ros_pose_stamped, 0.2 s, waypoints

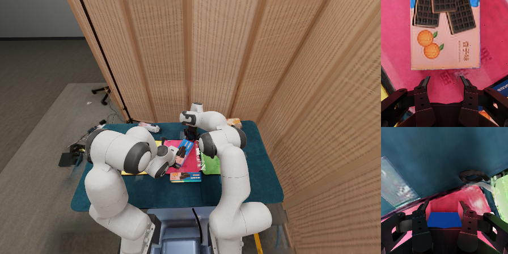R 612 -32 23, -31 15 -94, -44 -90 1, 44. L 375 84 32, 19 -10 -98, -44 -90 0, 45. Camera -116 -47 1087, 63 1 -78, 3 -100 0
right_pose: {position: {x: 0.6121, y: -0.0319, z: 0.0228}, orientation: {x: -0.959, y: 0.221, z: 0.171, w: 0.036}}
right_gripper: {position: 0.0445}
left_pose: {position: {x: 0.3750, y: 0.0844, z: 0.0324}, orientation: {x: 0.969, y: -0.223, z: 0.106, w: 0.025}}
left_gripper: {position: 0.0448}

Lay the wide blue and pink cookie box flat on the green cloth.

right_pose: {position: {x: 0.5973, y: -0.0238, z: 0.0255}, orientation: {x: -0.959, y: 0.221, z: 0.173, w: 0.037}}
right_gripper: {position: 0.0450}
left_pose: {position: {x: 0.3883, y: 0.0790, z: 0.0296}, orientation: {x: 0.969, y: -0.223, z: 0.101, w: 0.024}}
left_gripper: {position: 0.0453}
